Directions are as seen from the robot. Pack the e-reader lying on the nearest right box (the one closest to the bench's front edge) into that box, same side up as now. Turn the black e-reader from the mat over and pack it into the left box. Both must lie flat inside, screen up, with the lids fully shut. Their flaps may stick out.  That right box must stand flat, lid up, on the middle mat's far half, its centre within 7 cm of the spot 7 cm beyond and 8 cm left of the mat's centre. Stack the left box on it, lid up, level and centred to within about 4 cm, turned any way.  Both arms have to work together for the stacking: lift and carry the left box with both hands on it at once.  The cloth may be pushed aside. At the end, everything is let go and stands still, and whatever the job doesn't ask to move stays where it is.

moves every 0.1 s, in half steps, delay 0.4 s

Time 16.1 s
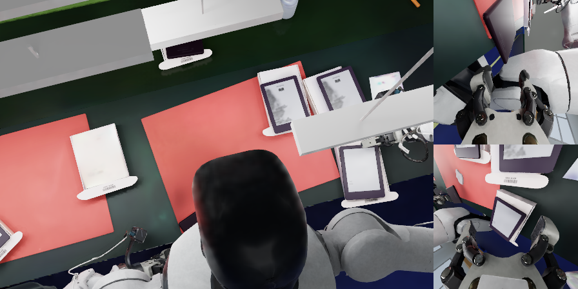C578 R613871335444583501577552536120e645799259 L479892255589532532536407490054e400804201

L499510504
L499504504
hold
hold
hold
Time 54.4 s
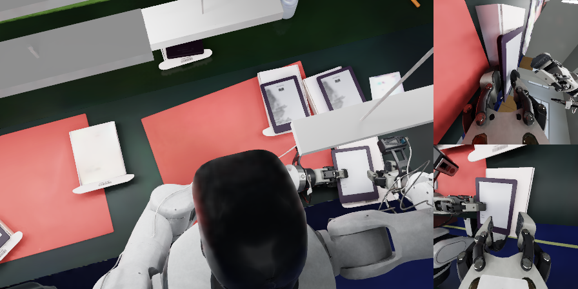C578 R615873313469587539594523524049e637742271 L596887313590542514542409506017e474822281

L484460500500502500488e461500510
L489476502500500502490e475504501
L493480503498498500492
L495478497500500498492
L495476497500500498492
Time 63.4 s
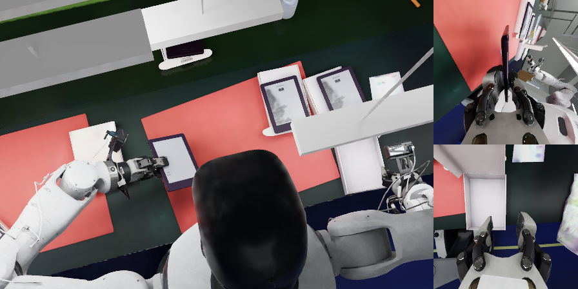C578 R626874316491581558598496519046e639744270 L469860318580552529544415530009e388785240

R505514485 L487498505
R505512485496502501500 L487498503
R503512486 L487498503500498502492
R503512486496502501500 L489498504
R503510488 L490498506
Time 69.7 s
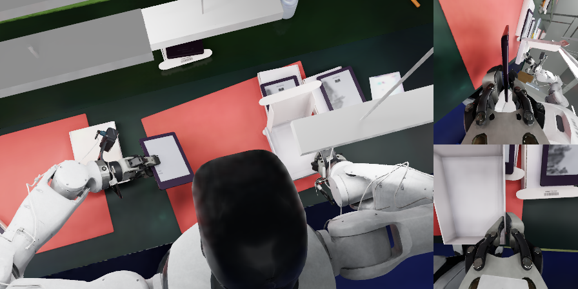C578 R575878328484585549595499532003e645776279 L464860318579553530544416531009e388784238

R451500516
R453500516
R442502520500498500498
R421502521
R453502516e471556512
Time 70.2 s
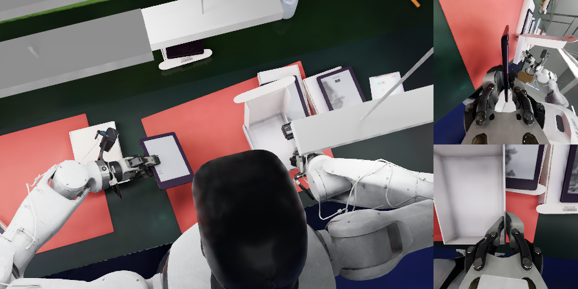C578 R560878331481585549593500536003e642794283 L464860318579553530544416531009e388784238

R454504514500498502498
R443506518
R425502522e438582513
R452504512
R454506512500498502498
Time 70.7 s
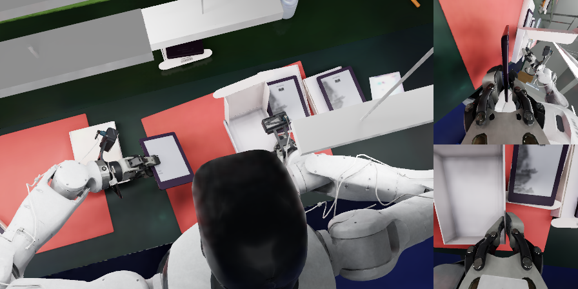C578 R548878335480585549593500538003e635809287 L464860318579553530544416531009e388784238

R442504520
R425504522502496500498e429558517
R452504514e451544499
R454508512
R443516516
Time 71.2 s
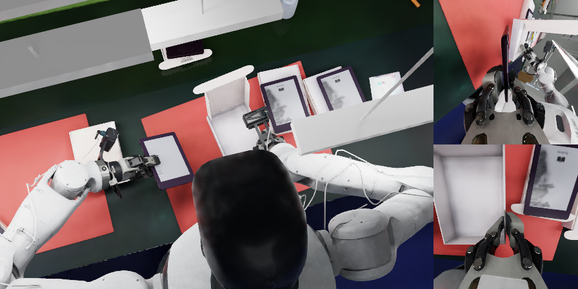C578 R535879340480585548592500539003e624822291 L464860318579553530544416531009e388784238

R433514518500498502498e432542503
R459538511e449544472
R479566501
R497568495
R499550496
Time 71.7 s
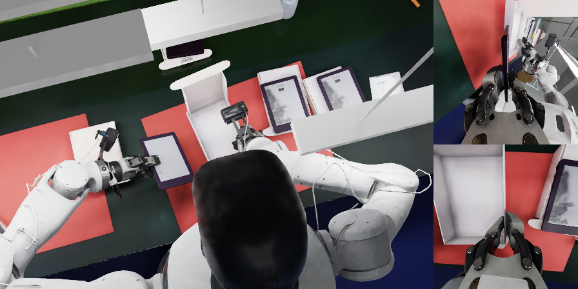C578 R520881344478585549591499541003e611832293 L464860318579553530544416531009e388784238

R498526498498500500533e485520468
R499510496498500500533e488518473
R499504494498502500525
R501504496500500500507
R498504498
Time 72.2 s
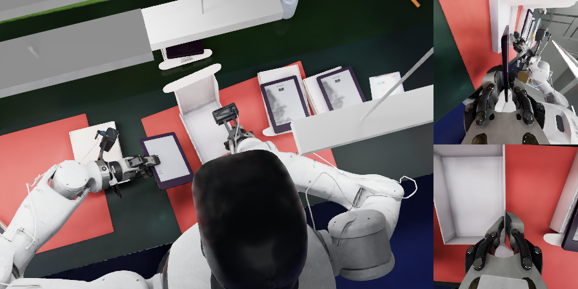C578 R516892346478584549591500542006e604838288 L464860318579553530544416531009e388784238

R499504496
hold
R503468495
R506436491
R507414495
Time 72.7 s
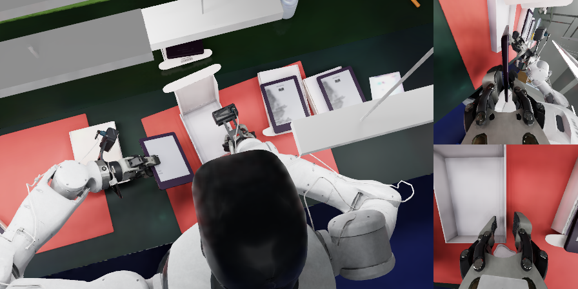C578 R516893345478585548591500542034e603840285 L464860318579553530544416531009e388784238

R507414495e503496507
R502448498e495504495
R498482500
hold
hold
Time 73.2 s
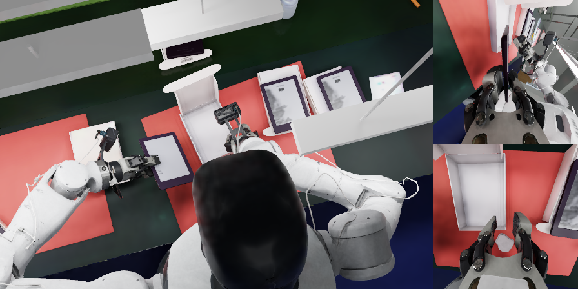C578 R518881343478585548591500542034e605838288 L464860318579553530544416531009e388784238

hold
R500478498503492503491 L526506514
R498456500507486506491 L551512530
R499448504509484506494 L566514533
R501448504509484506490 L564514533
R501444504511484507490e521490497 L564516535
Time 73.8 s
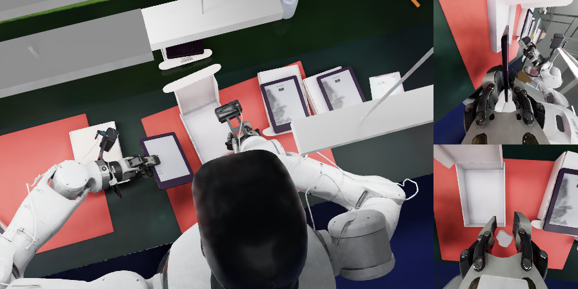C578 R518876343477584548590500543033e605838287 L464861319579553530544416532009e388785239

R501444504511486507494e521488499 L564514533
R495448505509486506491 L564516533
R492448510509484504492 L564518535
R488446516507486504494 L562516534
R478444524506486501495 L550528532500502500492
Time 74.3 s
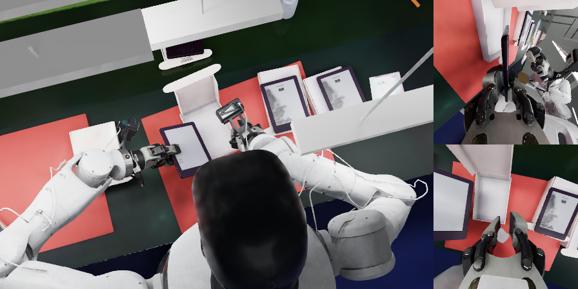C578 R517864343466580550583501555018e610835288 L479864328579553530544416531009e392790251

R468442532504484501500e484472564 L541542530
R473456527504490501500e491468557 L524536520
R471472537501496496496 L519530517
R454486541492496490500 L518530522
R456484539494496492500e451470565 L516526518
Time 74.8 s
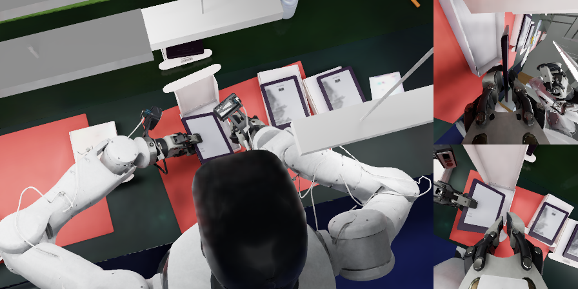C578 R513851345456577547574501567005e610832293 L493869336579553530544416531009e399797263

R454486541494498492500e455460566 L504516519
R450490548492500490500 L494510527
R456490539494500492500 L494506527
R457486537494500492500e450456550 L496502526
R452486542490500490500e443442555 L497500524
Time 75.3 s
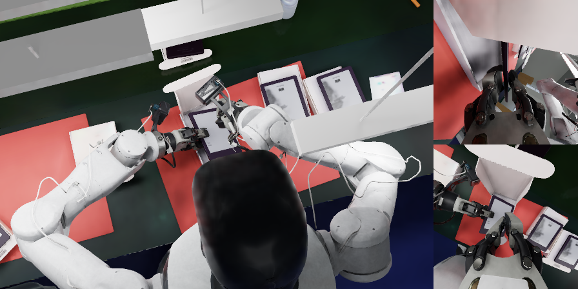C578 R504846353458580542571501570000e600826308 L497876341579553530545416531009e405802269

R462480541495502493500 L498498520
R467474536497500493500 L502506511508500502492
R468472532495500493500e460446534 L503512503512500503492
R468466534497500495500e464440533 L505516497508500502492
R483466529 L506516493505502503492
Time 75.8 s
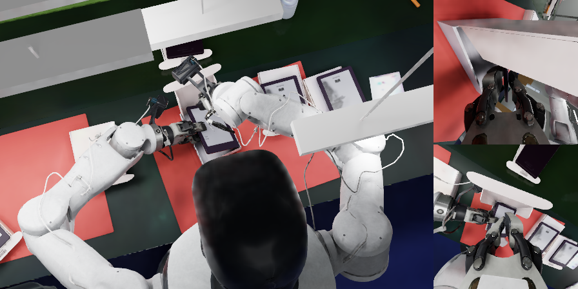C578 R493844363464586535571501570000e587816320 L495879347579554529545416532009e408803272

R492468519 L505512495505502503492
R495474511 L505510497504500501492
R494478509e502456517 L507510495504500501492
R496480509e506450518 L505508495
R503482515 L505506495502500500492
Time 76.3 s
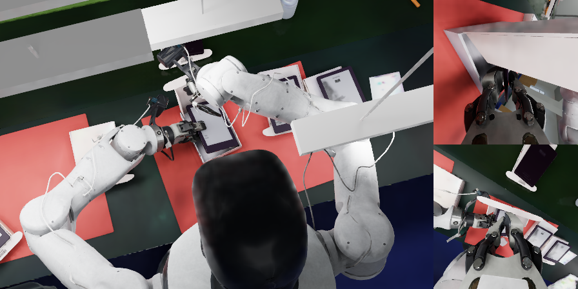C578 R487838369468589533571500570000e578806326 L494881348578553533547415525009e408804272

R501484513 L507504495504500501492
R500486508 L505506495
R499486506e504458511 L505506495
R497490503e508454512 L503504497502502500492
R506492512 L502502498
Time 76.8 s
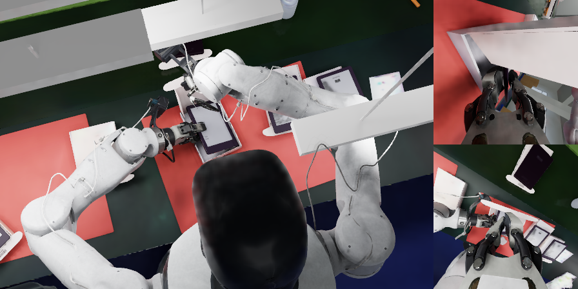C578 R486833371468589532571500571000e578798329 L495883347577553535548415523009e409805271

R505498507 L504502499
R503500505 L504502499
R501500504 L504500499
R501500504
hold
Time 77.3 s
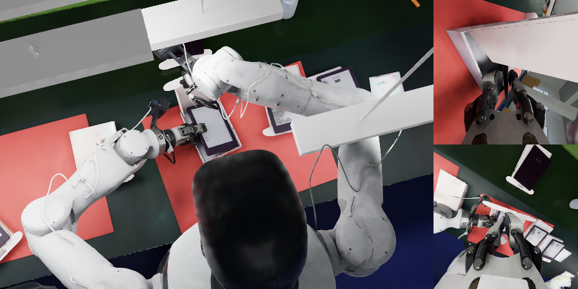C578 R485831371468589532571500571000e579793331 L495884347577553536549415521009e409805271

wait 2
L502498500496500507514
L504496501493500515509
L507490504494500517523
L507490504494500517516
L487490493496502509510
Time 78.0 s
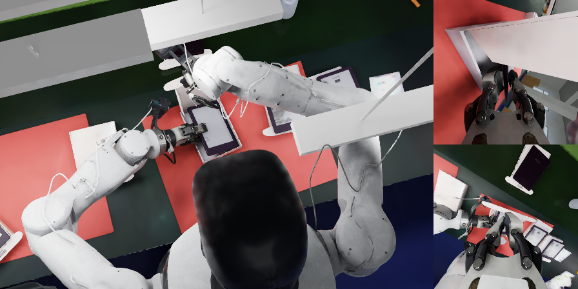C578 R485831372468589533571500570000e579793331 L495884347576554535550416522010e409805271

L470488487
L451492481
L449488478
L447468472
L443452469
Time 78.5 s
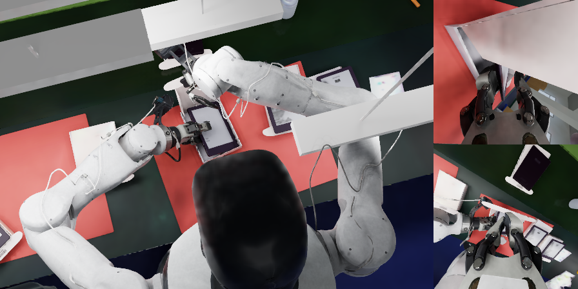C578 R485831372468589533571500570000e579793331 L495882346570564532558423525033e408801273

L442442465
L442438465
L466462478
L487486495
hold
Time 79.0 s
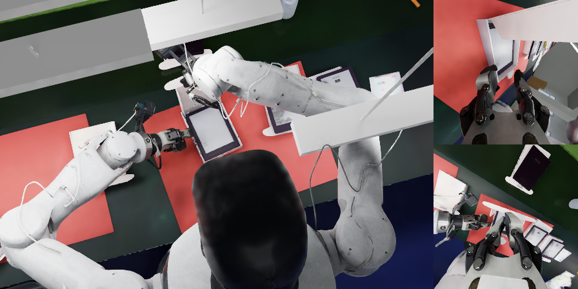C578 R485831372468589533571500570000e579793331 L482875339570564532559423525033e399795264

hold
hold
R490504528 L486498499502498502506
R481508555 L476496497503498507506
R477510565 L472496496505498507500
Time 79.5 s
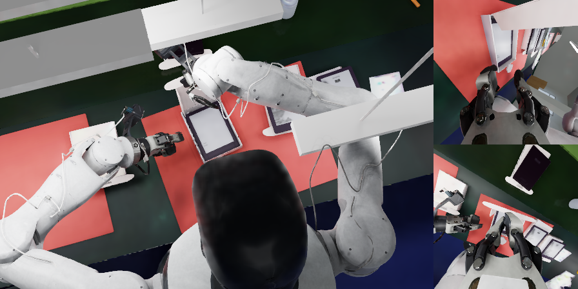C578 R485831372468589533571500570000e579792331 L477869335570564532559423525033e394790258

R477526556e461482501 L472496496505500507507
R478540552e461488500 L466498495504500509507
R490534537 L474496496503500507505
R495546513 L475496494505498505507
R496564499 L469496493505498507506
R499558494 L475498494503498507500
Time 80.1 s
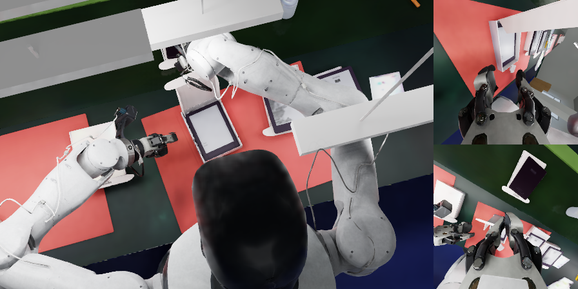C578 R481835385467589533571500571000e572791331 L471868335566567535563426523042e392788254

R512526466 L480496498503500507507
R521504441 L479498495503500507507
R528502430 L472498496503500507500
R528506428 L473498494505500505507
R528510428 L473496494505498505506
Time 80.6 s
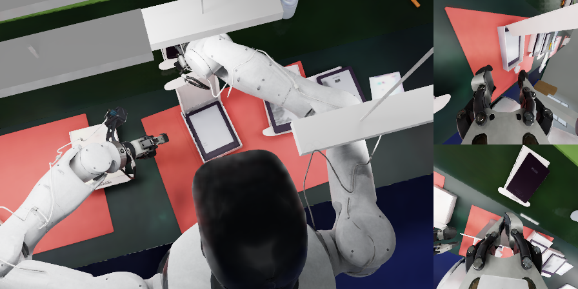C578 R481846387468589533572500570000e571794330 L465867334562569538567429522051e390785250

R528512430e544500496 L475496494503498507500
R527522432e540502495 L474496496503500507507
R527530436 L474496496505500507507
R524536438 L473498494505498507500
R524544440 L475496494503498507507
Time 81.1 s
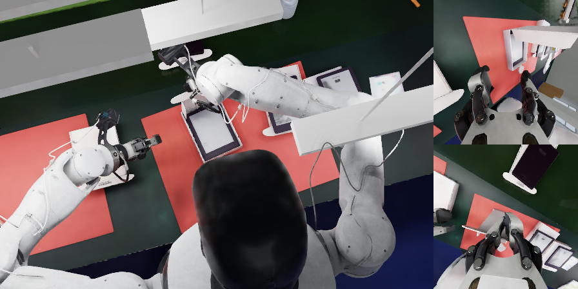C578 R487846372468589533572500570000e583797329 L458867333558571540570432520062e389783246

R523548442 L472496496503498507506
R523552442 L474496496505500507500
R522558446 L473498494505500507507
R520562449 L473496494503500507507
R519560453 L475496494503498505500
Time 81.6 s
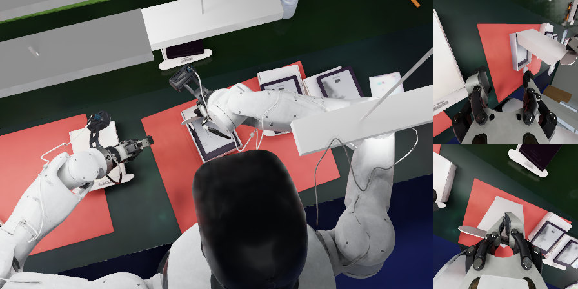C578 R494853357467588534571500570000e592800327 L452866332553573543574436518072e388781242

R516566456e514548472 L474496496503498505507
R515570462e511554468 L473498494503500507506
R512570464 L474498496505500507500
R508568471 L470498495505500507507
R507572477 L465498492504500509506
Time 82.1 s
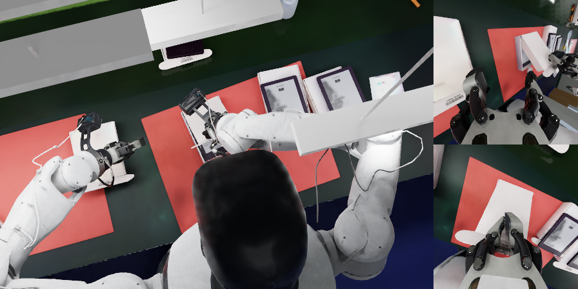C578 R499867347468588534571499570000e597807322 L445865331548575546578439516081e387779238

R508562483 L459498493504498509510
R505548487e498538473 L461498493505500507507
R484498490496502501500e489528483 L464500494503500507509
R468460487491504504500 L466504495499500506506
R459438493494502509500 L472504496
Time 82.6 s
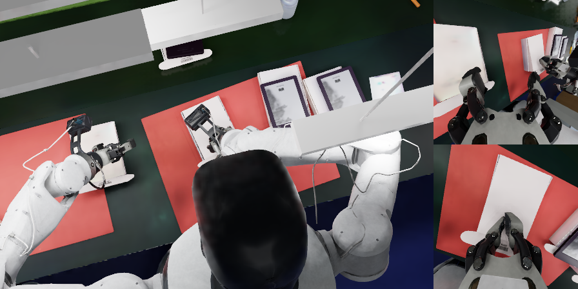C578 R501883341468589533571500570000e599817316 L437864330543576549582445514092e387778234

R446460496488506516500 L468504497501500506506
R430484494483512521500 L462506496500502508506
R448498495486510515500e466540476 L472504496
R448504493484510515500e466546470 L472506496499500504505
R434508491479512520500 L470508495497502503505
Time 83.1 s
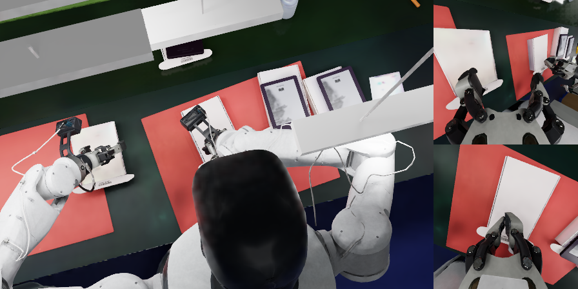C578 R496880339466589530573505568000e596821314 L430864328540577549585448513103e386777231

R448506493484508517500 L474508496
R450504495484510517500 L474512498496502501500
R436504494481512520500 L472516498494504501500
R448504493484508515500 L476514499
R450506493484508515500e458530466 L478514499496504501507
